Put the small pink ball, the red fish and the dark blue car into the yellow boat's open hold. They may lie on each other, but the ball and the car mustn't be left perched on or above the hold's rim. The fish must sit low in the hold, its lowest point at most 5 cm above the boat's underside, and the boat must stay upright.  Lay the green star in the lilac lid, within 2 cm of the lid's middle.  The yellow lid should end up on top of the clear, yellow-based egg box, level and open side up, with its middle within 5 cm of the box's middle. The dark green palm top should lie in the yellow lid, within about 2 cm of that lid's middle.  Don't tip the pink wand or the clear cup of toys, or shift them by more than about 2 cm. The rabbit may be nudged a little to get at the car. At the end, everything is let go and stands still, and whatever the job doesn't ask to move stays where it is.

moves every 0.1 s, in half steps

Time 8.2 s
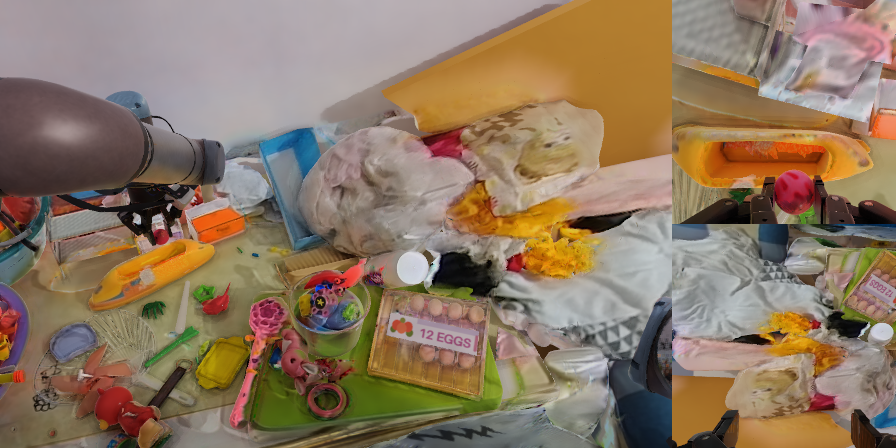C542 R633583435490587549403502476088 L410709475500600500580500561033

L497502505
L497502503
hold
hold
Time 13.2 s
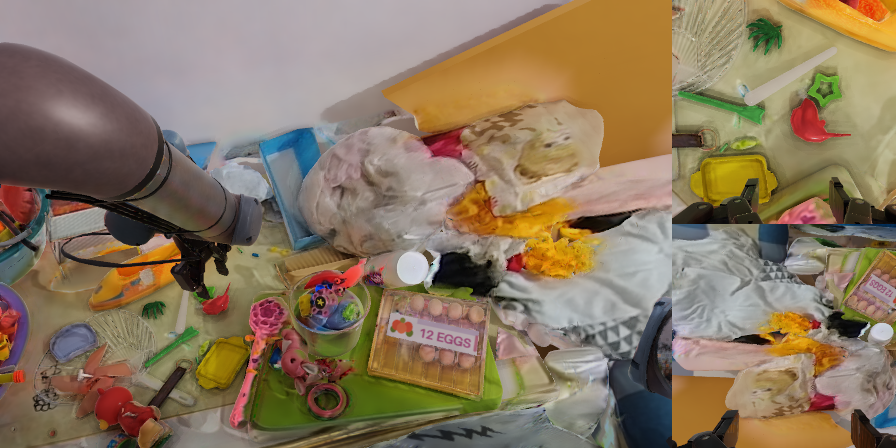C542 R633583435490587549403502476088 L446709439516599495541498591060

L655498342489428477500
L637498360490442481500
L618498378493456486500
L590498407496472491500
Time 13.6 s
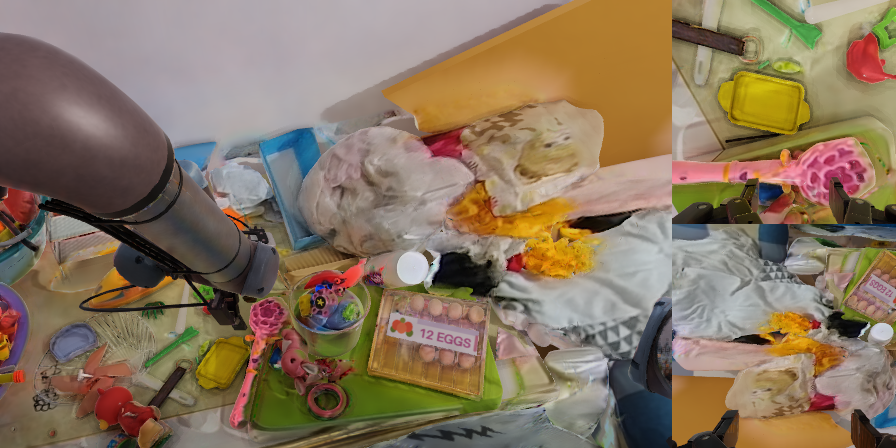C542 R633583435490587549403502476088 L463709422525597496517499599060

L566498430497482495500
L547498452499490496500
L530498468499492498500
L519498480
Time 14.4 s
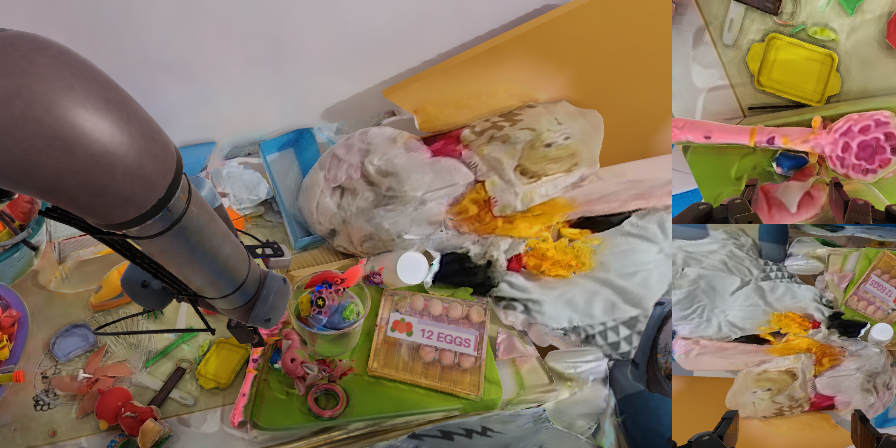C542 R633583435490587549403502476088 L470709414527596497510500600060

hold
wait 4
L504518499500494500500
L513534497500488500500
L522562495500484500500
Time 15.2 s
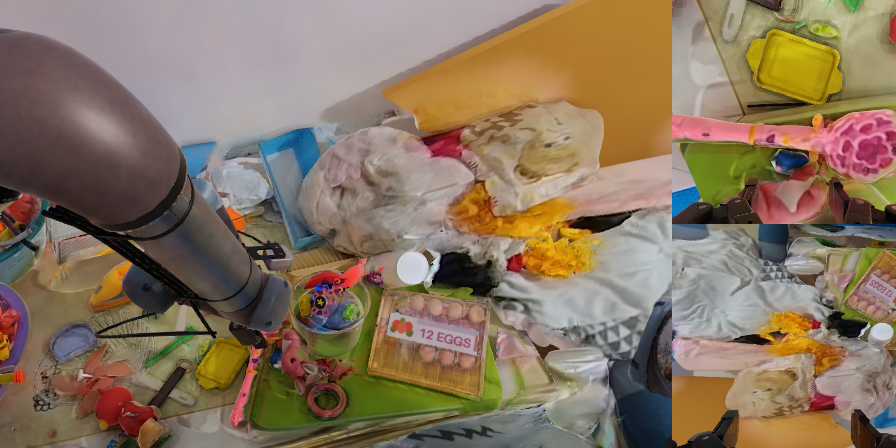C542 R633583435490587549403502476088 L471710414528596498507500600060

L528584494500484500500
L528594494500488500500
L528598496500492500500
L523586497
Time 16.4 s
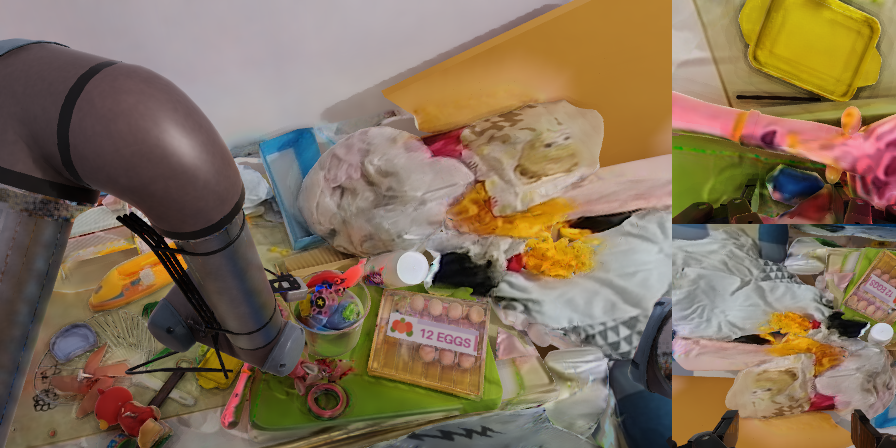C542 R633583435490587549403502476088 L477729413528596500501500600060

L500498500
L500496500500500500460
L500498500500500500460
L500498500500500500460
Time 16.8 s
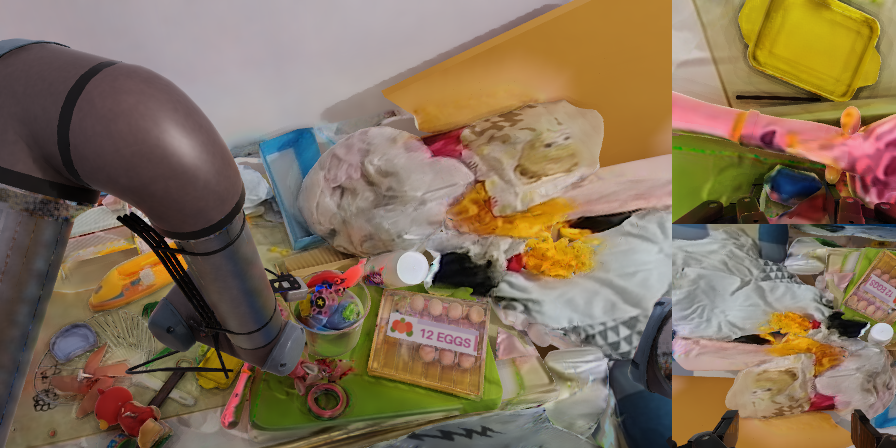C542 R633583435490587549403502476088 L477729413527596499501500600050

L500498500500500500460
L496496485
L491496467
L487496450
L484494437
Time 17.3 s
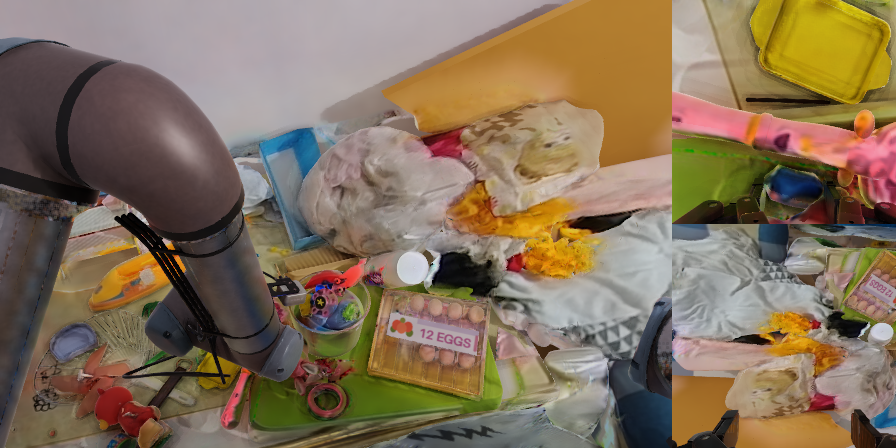C542 R633583435490587549403502476088 L476729410527596499501500600050

L482494428
L481492424
L483476436
L487460450
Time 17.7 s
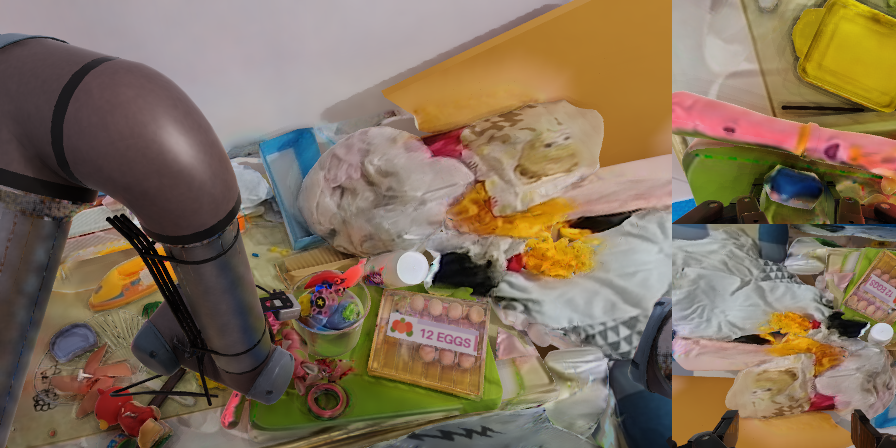C542 R633583435490587549403502476088 L474728403527596499501500600050

L489426469
L492396484
L475390510501506502490
L457392533503514505490
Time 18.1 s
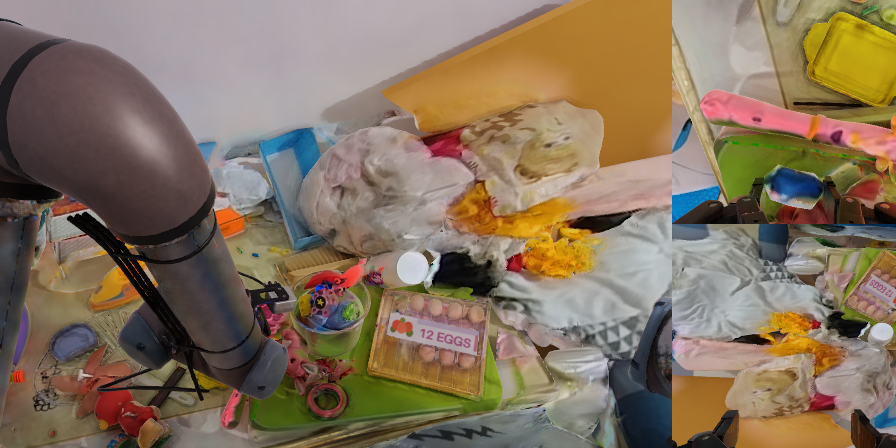C542 R633583435490587549403502476088 L473718400527596499502500600050

L419422571504528507490
L391446603506540510490
L364470628507550514490
L348484642509556514490
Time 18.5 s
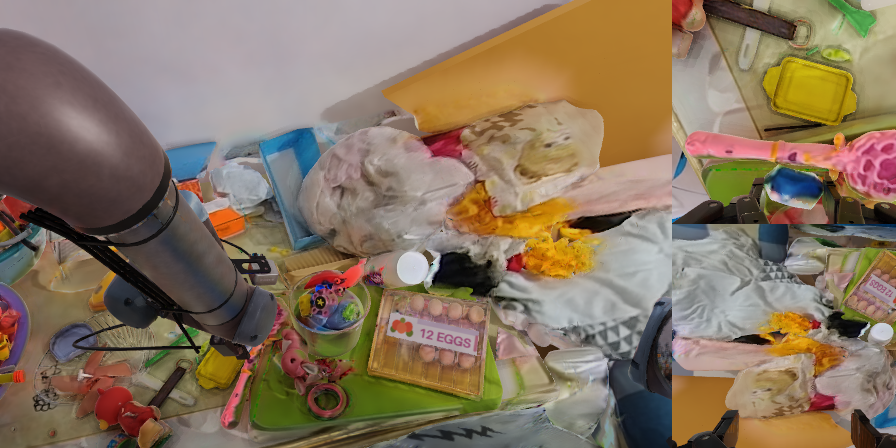C542 R633583435490587549403502476088 L464711408524597498514499599050

L338492652508558516490
L333498655508560516490
L331500657508560516490
L328502658508560516490
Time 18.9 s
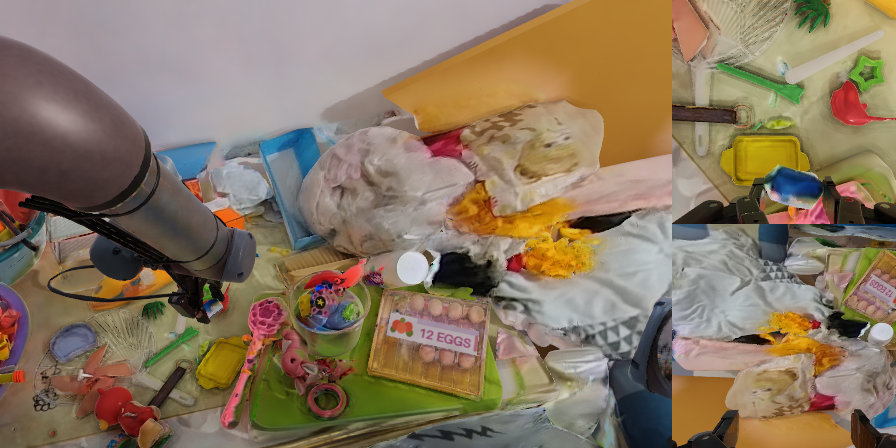C542 R633583435490587549403502476088 L442710429515599497540497591050

L328502658508562516490
L328504660508562516490
L331504657508560516490
L333504655508560516490
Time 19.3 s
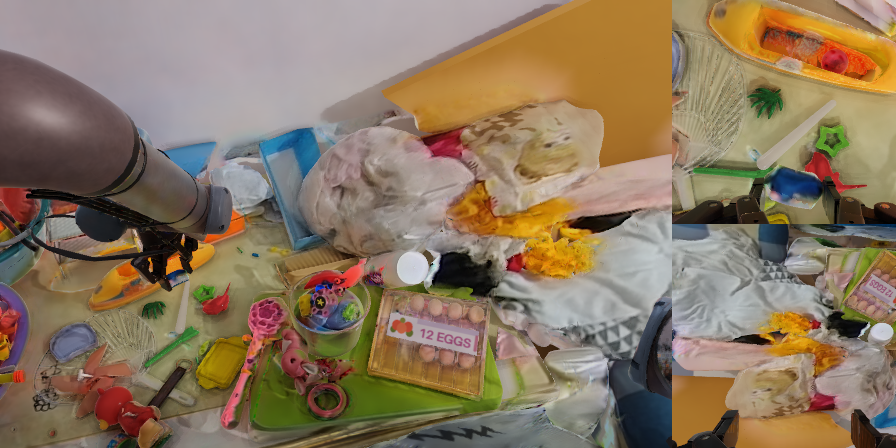C542 R633583435490587549403502476088 L422711449508600497562497578050

L352502635506552516490
L373502617505546514490
L403500588503534511490
L427500565504526507490
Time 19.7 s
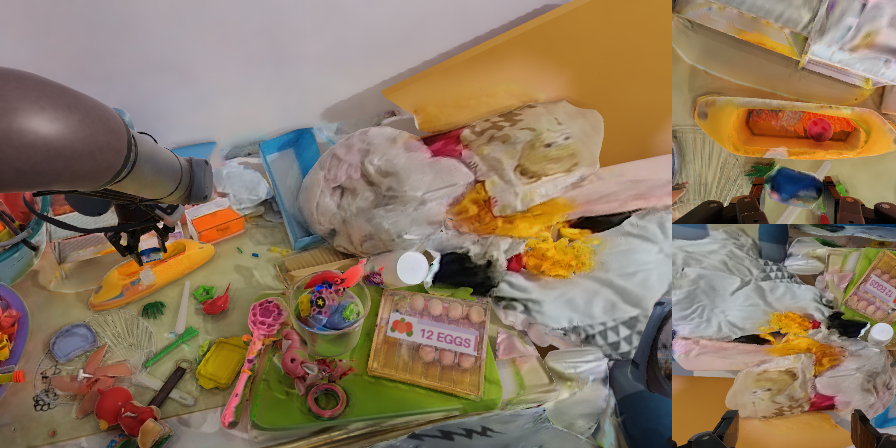C542 R633583435490587549403502476088 L408711462502600499576499566050

L450500544503518505490
L466500529501512502490
L479500518501506502490
L487500509
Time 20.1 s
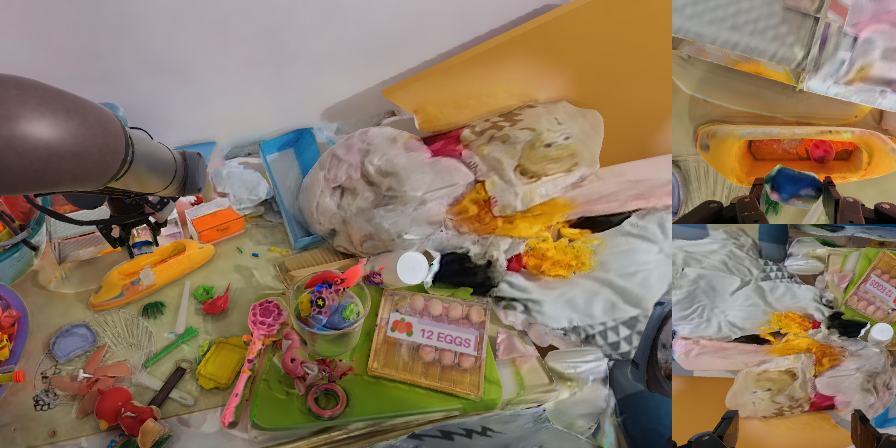C542 R633583435490587549403502476088 L402711468500600500580500560050

L493500504
L495500503
hold
hold
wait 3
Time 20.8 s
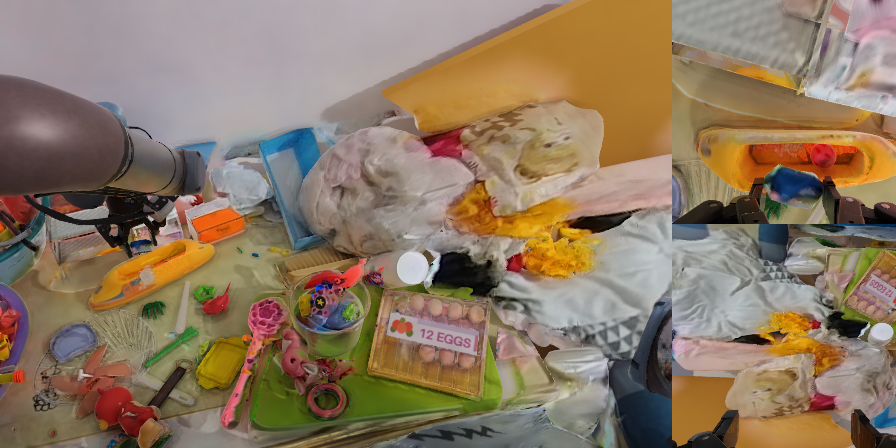C542 R633583435490587549403502476088 L401711468500600500580500560050

hold
L498516501
L495534505500502500490
L492550506
L492562506
L495566505
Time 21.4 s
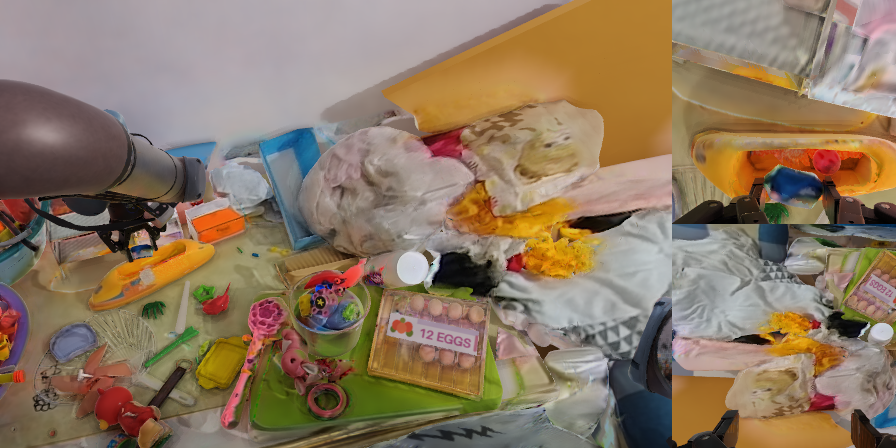C542 R633583435490587549403502476088 L400716469500600500581500559050

L495566505
L497564503
L498562501
L500554500
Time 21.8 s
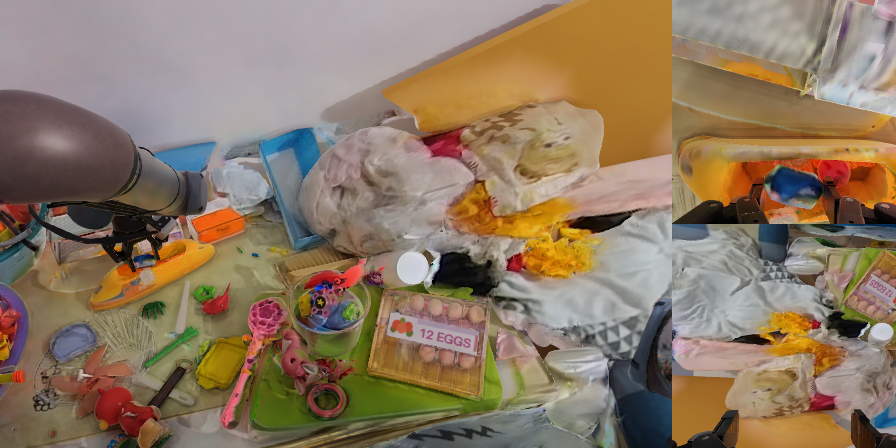C542 R633583435490587549403502476088 L400724469500600500581500559050

L500548500
L500538500
L500530500
L500520500
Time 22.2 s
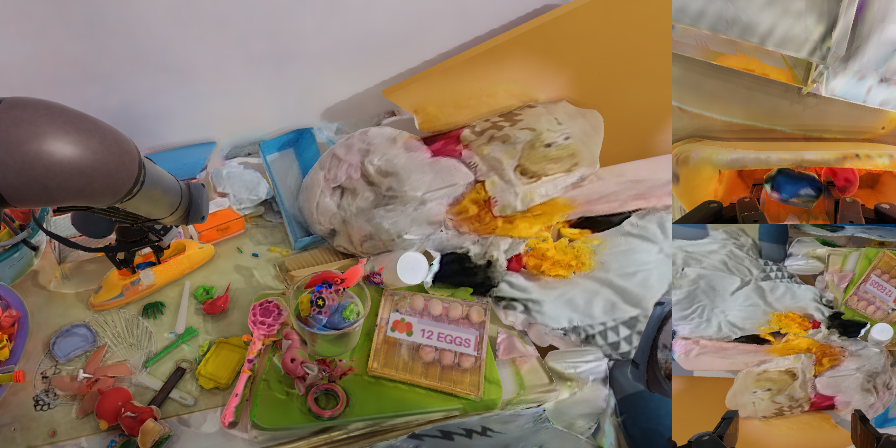C542 R633583435490587549403502476088 L400729469500600500581500559050

L500512500
L500506500500502500514
L500502500500502500511
L500500500500500500511
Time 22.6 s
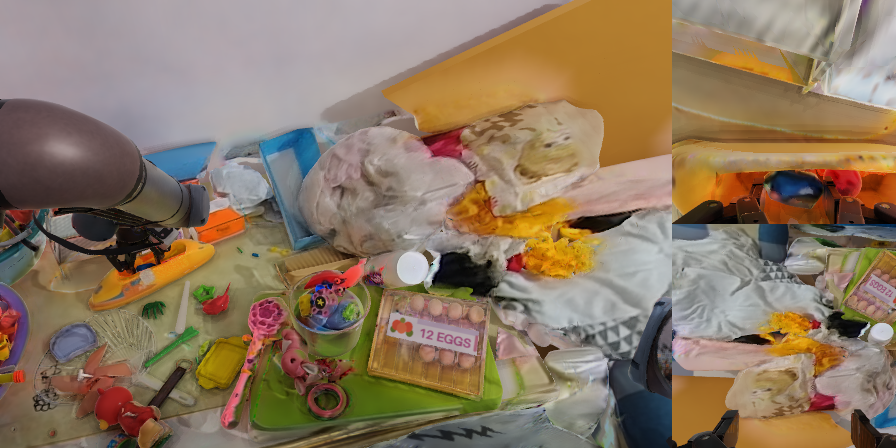C542 R633583435490587549403502476088 L400730469500600500581500559050

L500500500500500500511
L500498500500500500511
hold
hold
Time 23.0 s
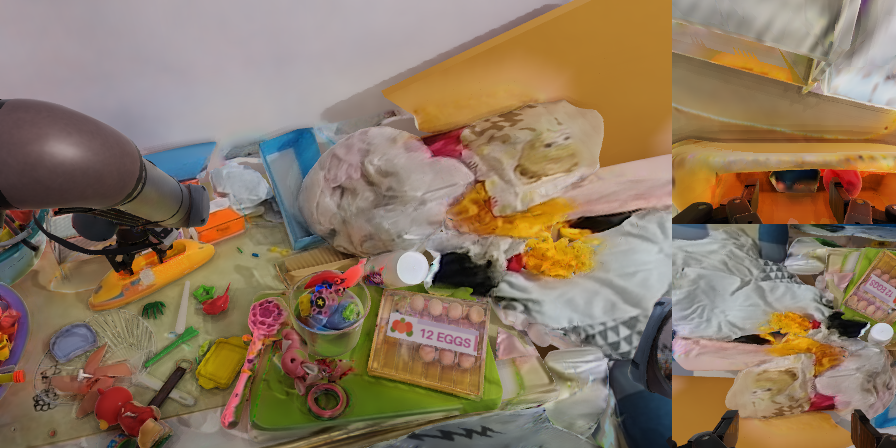C542 R633583435490587549403502476088 L400730469500600500581500558060

hold
L500480500
L500462500
L507428498
L511402497
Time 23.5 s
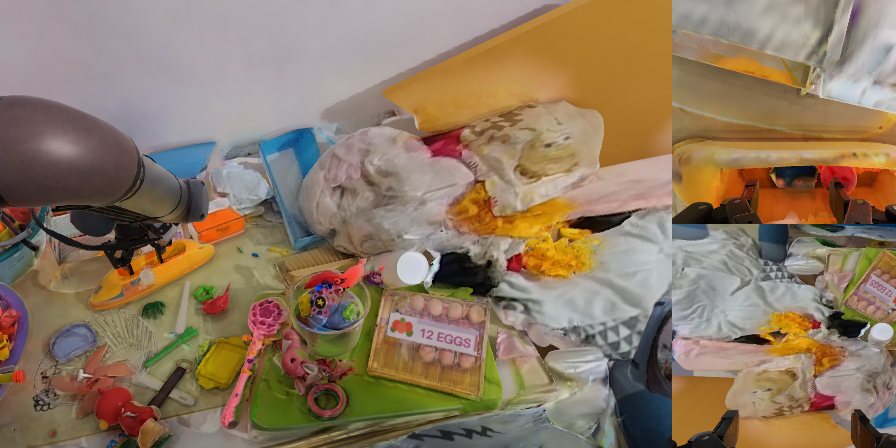C542 R633583435490587549403502476088 L400727469500600500581500558060

L528408488504478501500
L543422484510458502500
L584452467515438506500
L620478453519424507500
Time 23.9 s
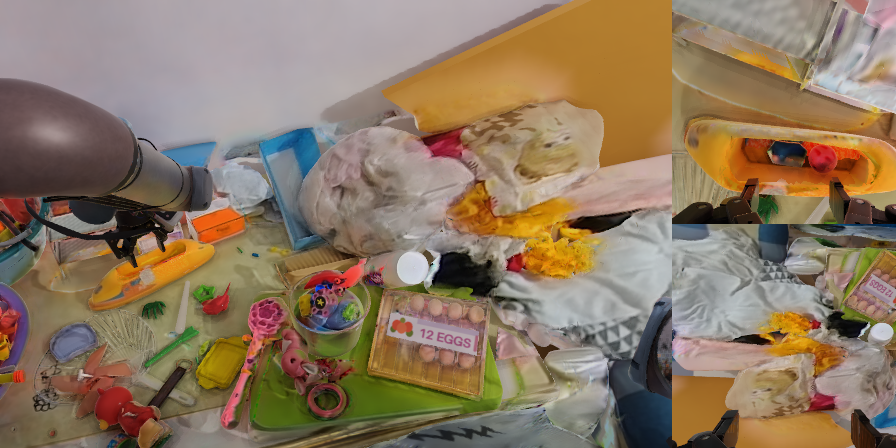C542 R633583435490587549403502476088 L405717467498600503572499569060

L625496450520410513500
L617504452518402519500
L603508457517394523500
L594510461516390527500
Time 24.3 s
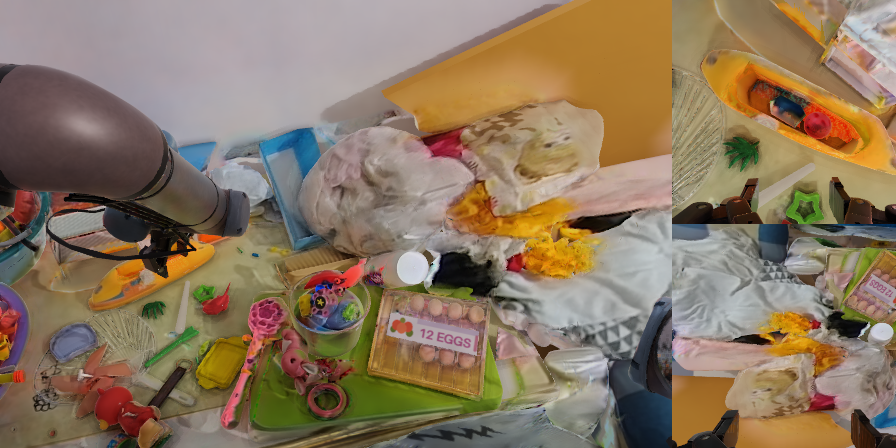C542 R633583435490587549403502476088 L419717462489599508540497592060

L591512462516388527500
L594512461516386528500
L594514459514388528500
L597514458514390528500
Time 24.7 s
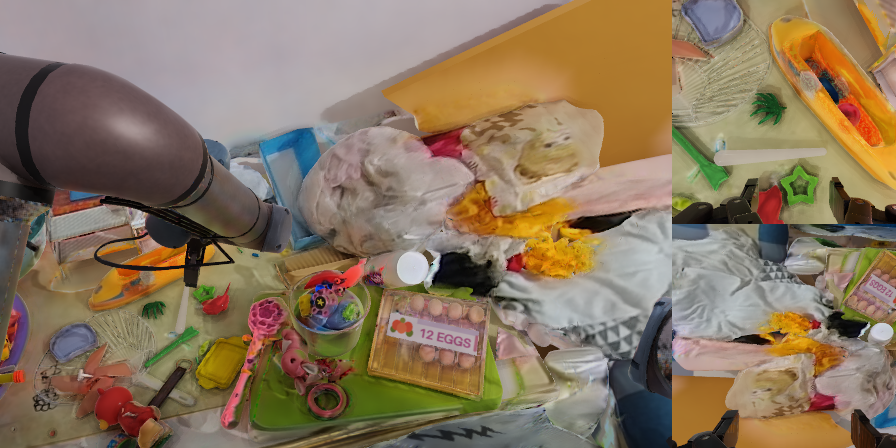C542 R633583435490587549403502476088 L430718457474597505494494600060

L587514461513406524500
L578514467511420521500
L560510473508440516500
L546508480505454512500
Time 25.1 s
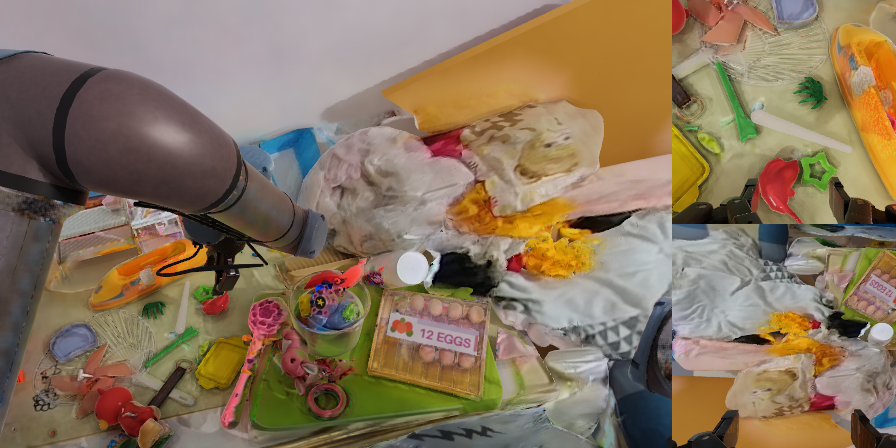C542 R633583435490587549403502476088 L439720453465594498461487591060

L530506487504470507500
L521504491503480505500
L514504495501488502500
L507502496501492502500
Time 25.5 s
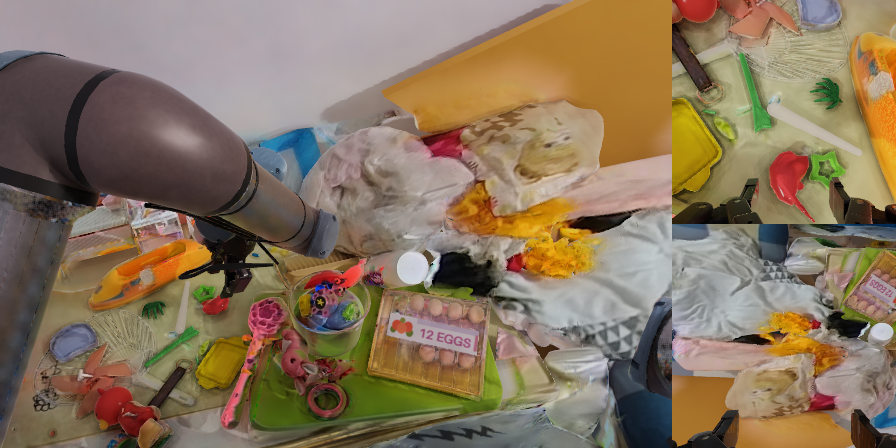C542 R633583435490587549403502476088 L442720452463593496452485586060

L505502497
hold
hold
hold
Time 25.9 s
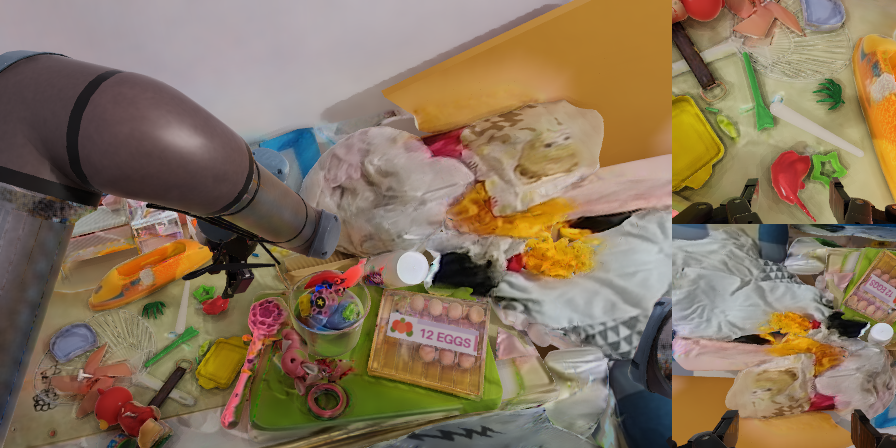C542 R633583435490587549403502476088 L443720451463593496450484585060

hold
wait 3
L494514501
L488530499
L480552499
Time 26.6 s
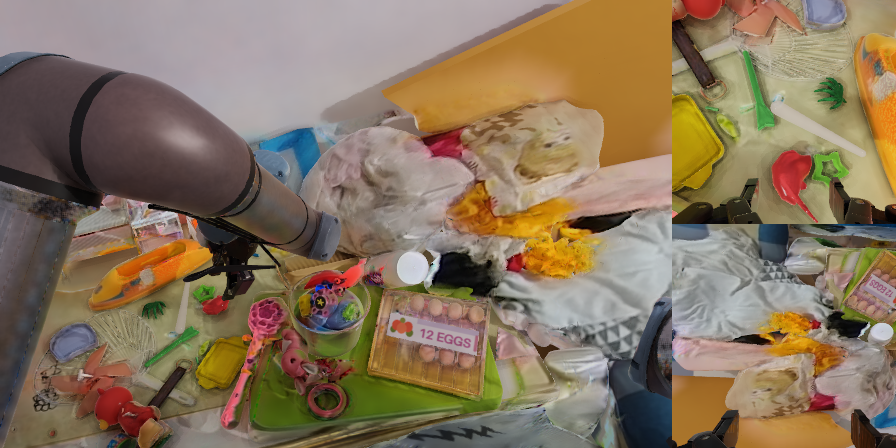C542 R633583435490587549403502476088 L443722451463593496450484585060

L472570497
L468578494
L469578492
L473566493
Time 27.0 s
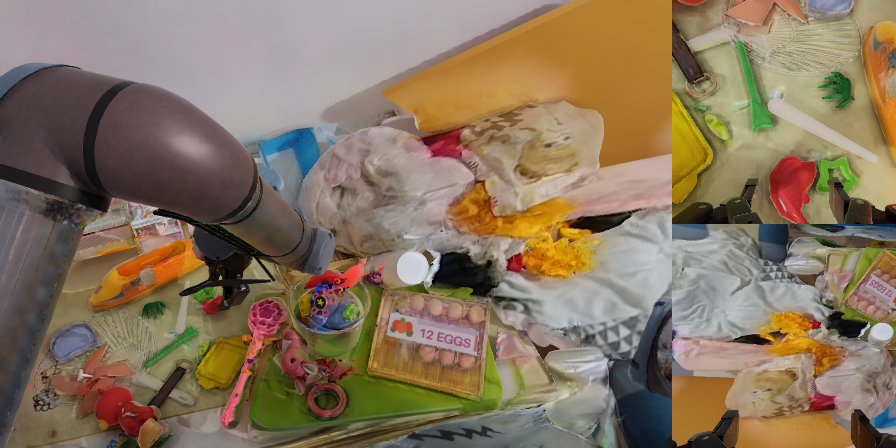C542 R633583435490587549403502476088 L439730451463593496450484585060

L477554494
L483538496
L486528497
L490518498
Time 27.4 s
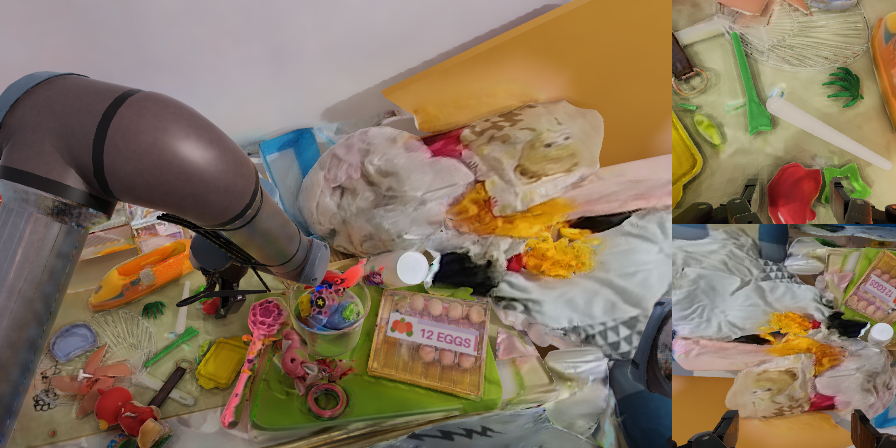C542 R633583435490587549403502476088 L437735451463593496450484585060

L494510499
L496506499498498500460
L498502500498498500460
L498498500500498500460
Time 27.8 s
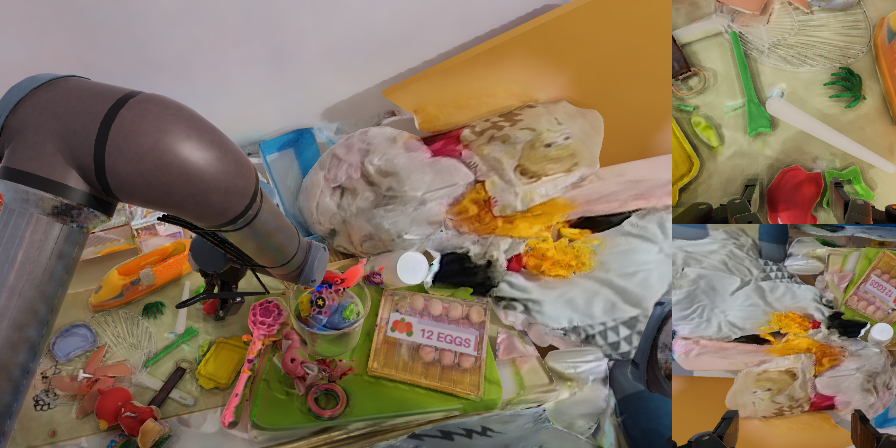C542 R633583435490587549403502476088 L437737451463593495450484585057

L500496500
L500496500500500500460
L500496500500500500460
L500496500500500500460
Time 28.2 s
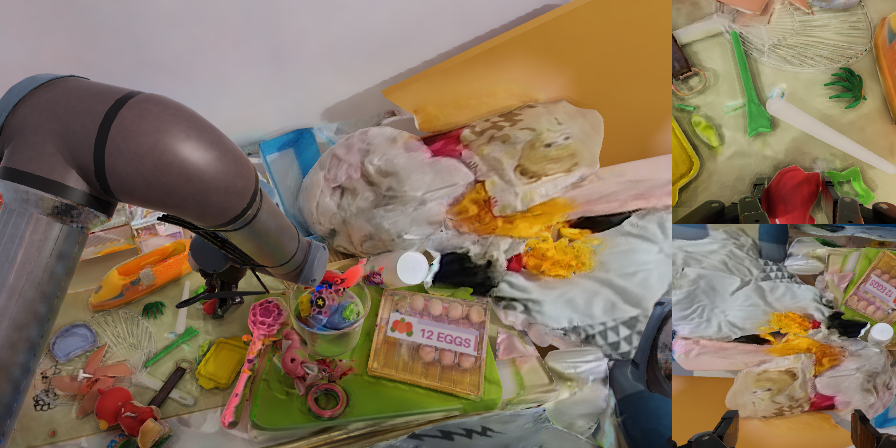C542 R633583435490587549403502476088 L437737451463593495450485585048

L500496500500500500460
L500496500
L502496500
L502496500
L502496500
L502496500
L502496500
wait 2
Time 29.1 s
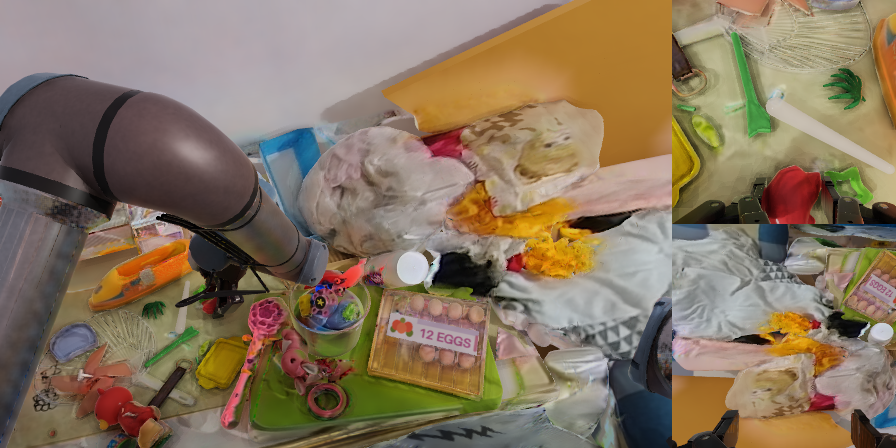C542 R633583435490587549403502476088 L437736450463593495450484585048

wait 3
L500482500
L500462500
L493428504
L486400509
L477404517518482494490
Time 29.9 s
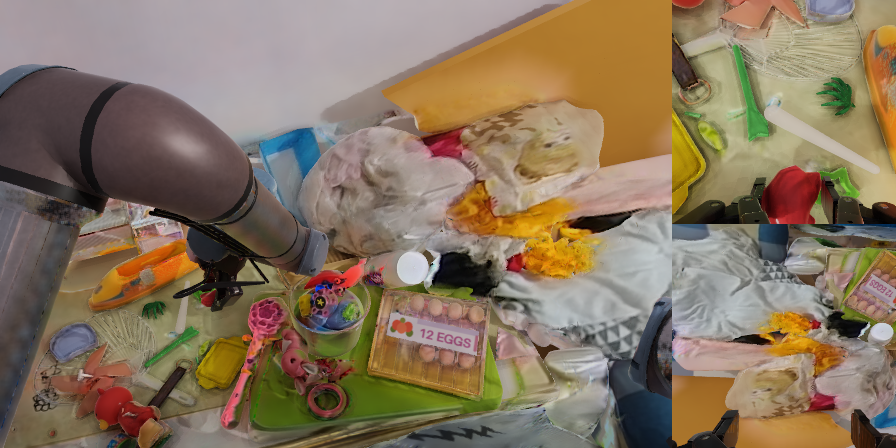C542 R633583435490587549403502476088 L436729451463593495450484585048

L468416521534464488490
L458434531554444482490
L450448537567430479490
L442458544574422477490
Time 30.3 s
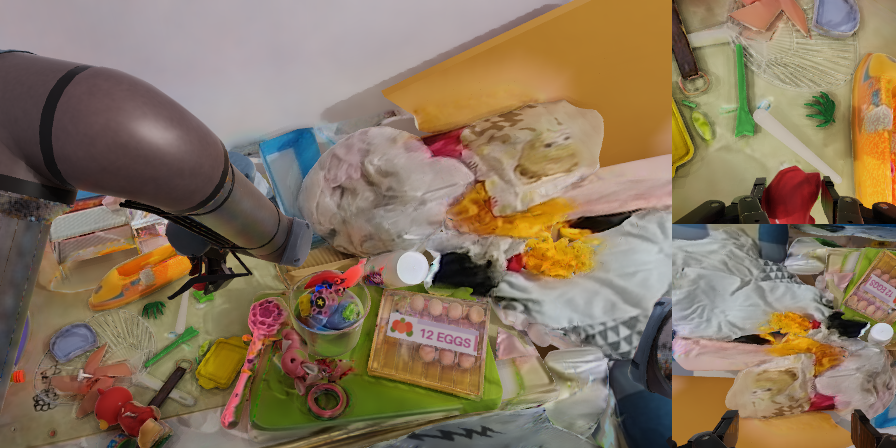C542 R633583435490587549403502476088 L432720454469595506433473569048

L437464549578418476490
L432466551578416474490
L430466553580414474490
L428466552581414472490
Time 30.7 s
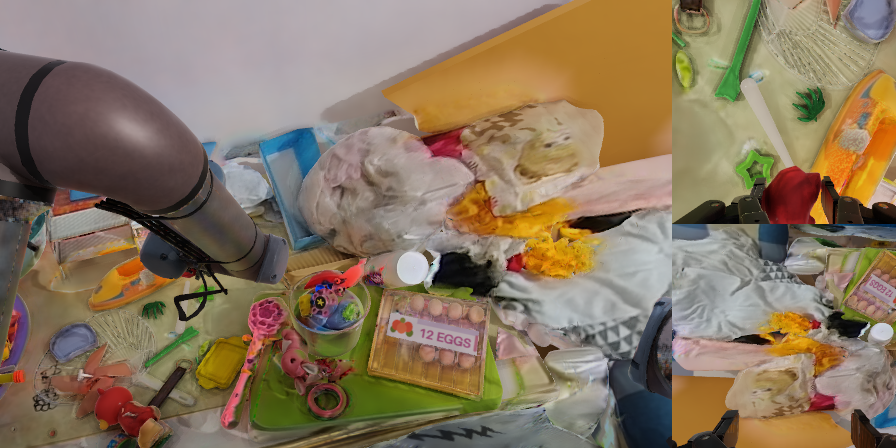C542 R633583435490587549403502476088 L426717460472593525414465537048

L426468552581414472490
L424472550580414474490
L425472548580414474490
L427472546580416474490
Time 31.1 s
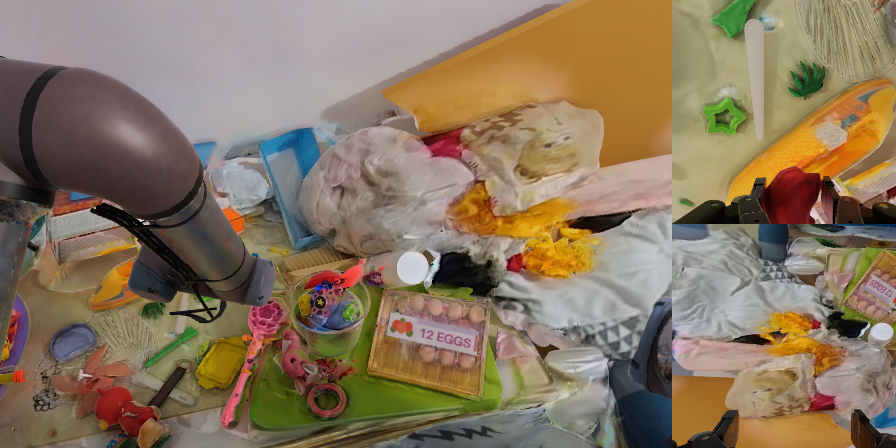C542 R633583435490587549403502476088 L416712467469583547405472486048

L427472546578418476490
L437476538567430477490
L445480532558440481490
L459484525545454486490
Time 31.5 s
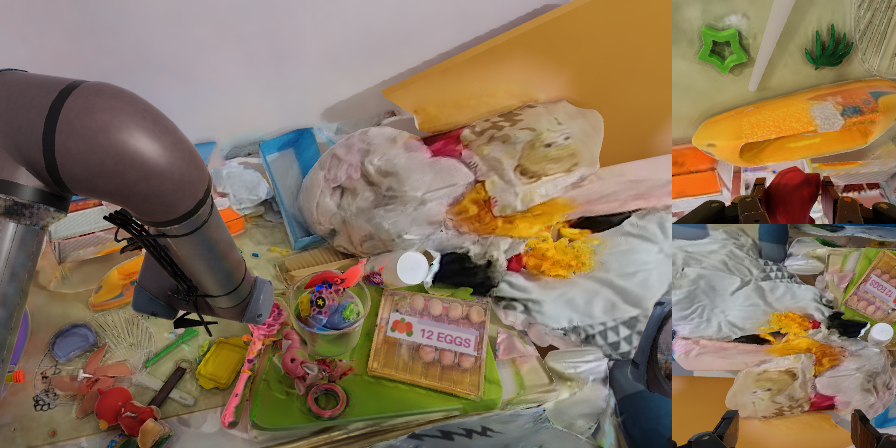C542 R633583435490587549403502476088 L409709472460570559413490452048

L469490519533466490490
L478494513522476493490
L486496509515484496490
L490498506509490498490
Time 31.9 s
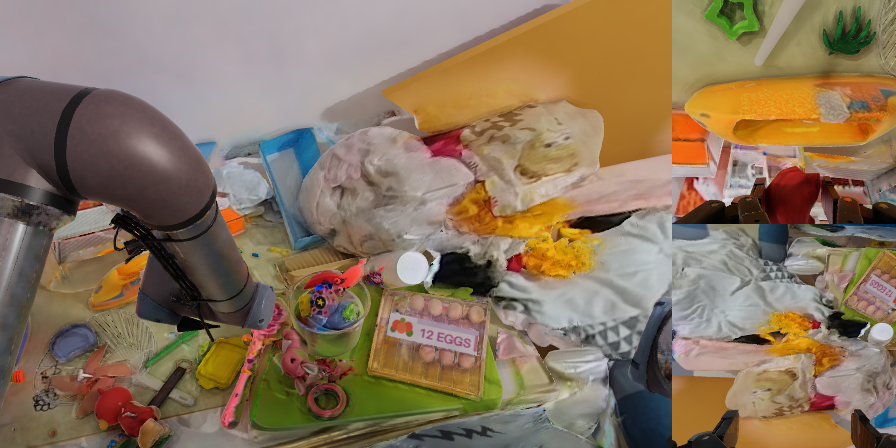C542 R633583435490587549403502476088 L406707474455565561419499442048

L493500502504494499490
L495502503
hold
hold
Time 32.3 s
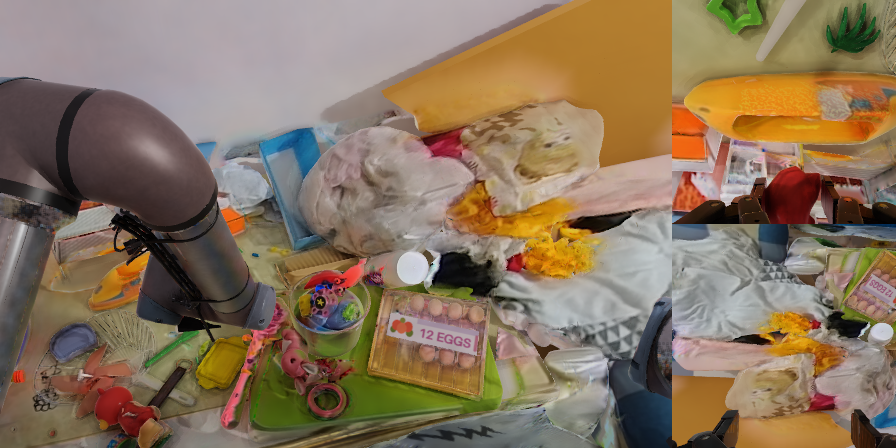C542 R633583435490587549403502476088 L405707474454564561420500440048

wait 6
L502514500
L502530500
L501550502
L501562502
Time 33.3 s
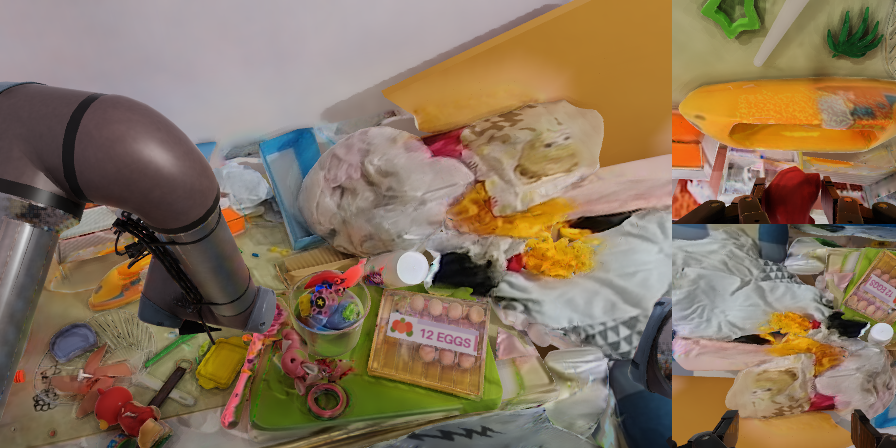C542 R633583435490587549403502476088 L405711474454564561420499440048

L501566502
L501564502
L501556502
L502546500
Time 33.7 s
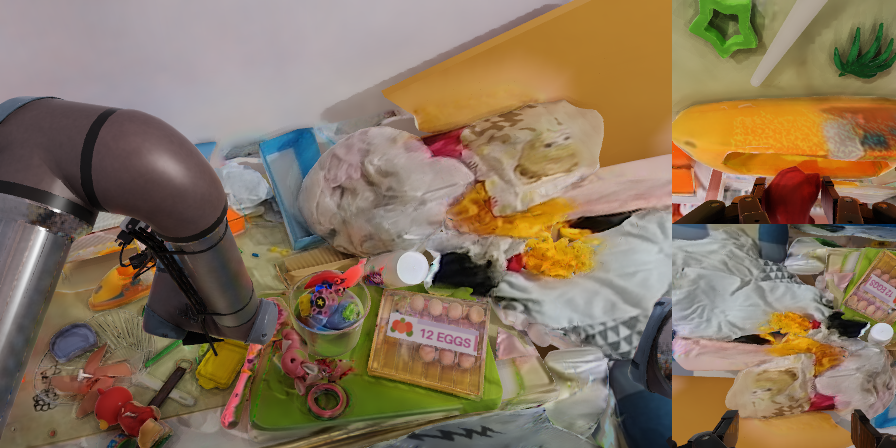C542 R633583435490587549403502476088 L405718475454564561420499440048

L502536500
L502526500
L502516500
L502510500
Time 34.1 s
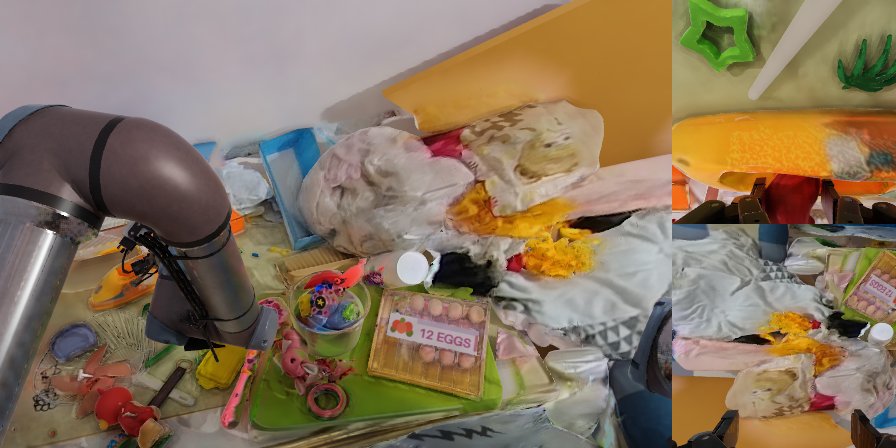C542 R633583435490587549403502476088 L405722475454564561420499440048

L502504500500498500514
L502502500500498500511
L502500500500498500511
L502500500500500500511
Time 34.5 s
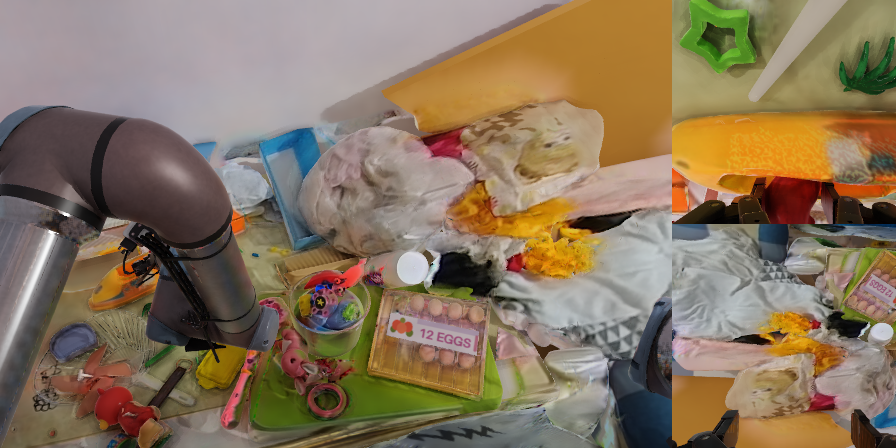C542 R633583435490587549403502476088 L405723475454564561420499440053

L500500500500500500511
hold
hold
hold
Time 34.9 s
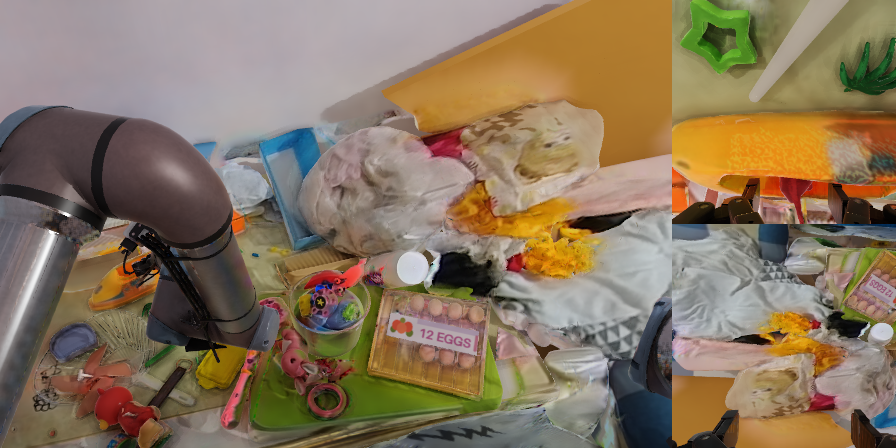C542 R633583435490587549403502476088 L405723475453564561420499440058

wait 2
L500480500
L500462500
L502430499
L507402498
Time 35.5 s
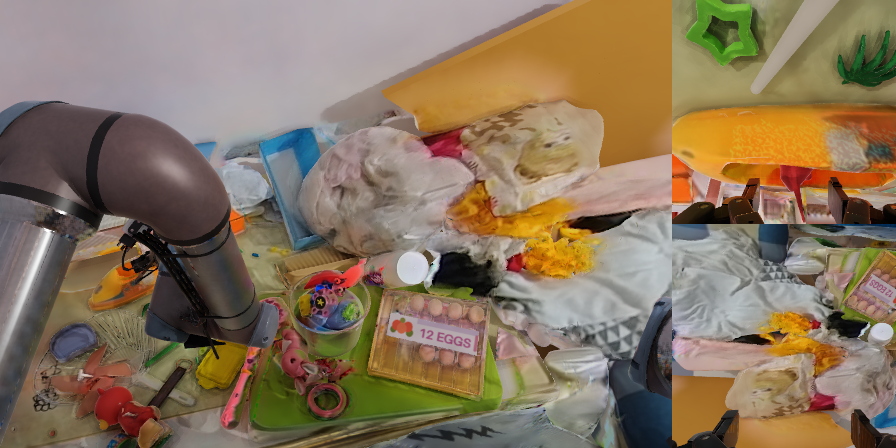C542 R633583435490587549403502476088 L405719475454564561420499440058

L515408496491520496500
L524422494480538491500
L544454488469562484500
L560480480459580482500
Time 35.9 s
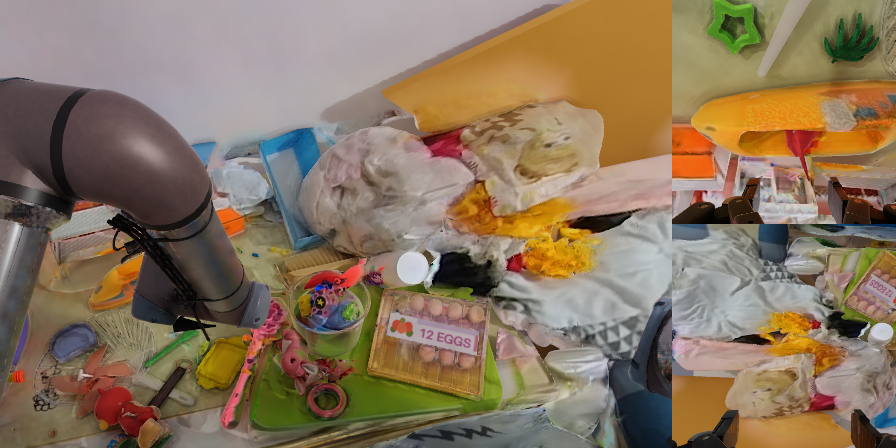C542 R633583435490587549403502476088 L408710474464570561413498451058

L574502475452590486500
L581516470448594494500
L573520472445596505500
L561520476443598515500
